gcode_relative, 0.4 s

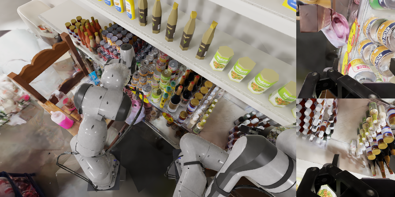R 39 -431 664, 42 -21 -88, 37 93 -5, 89. L 585 92 278, 3 -5 -100, 85 -52 5, 89. Camera -127 13 1275, 48 -3 -88, -4 -100 1

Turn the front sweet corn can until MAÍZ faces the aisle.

T2 G91 G1 X-6.5 Y-54.7 Z-34.7 A2.7 B3.9 C-24.5 S88.8
